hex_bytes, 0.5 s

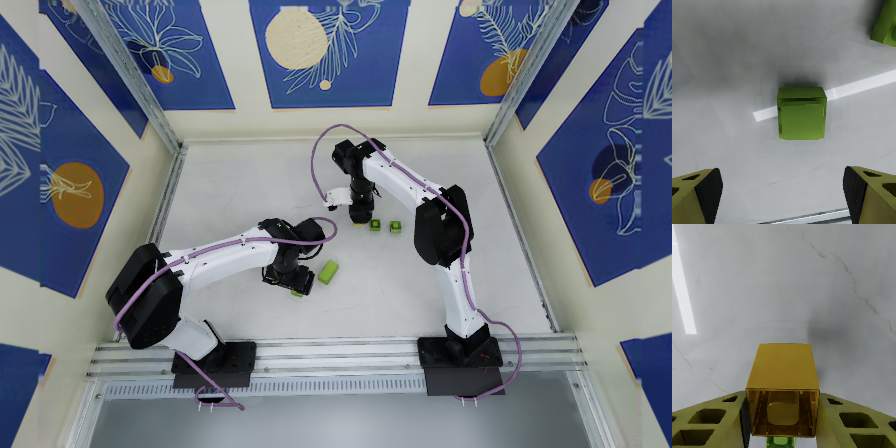R 60 765 484, 1 100 0, -3 0 100, 30. L -130 784 278, -5 100 -2, 95 4 -30, 63. Camera 851, -1 86 51, 100 1 0

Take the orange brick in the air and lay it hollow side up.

8057FC7FA7FF7F5800BD78A48747C677487C80051D
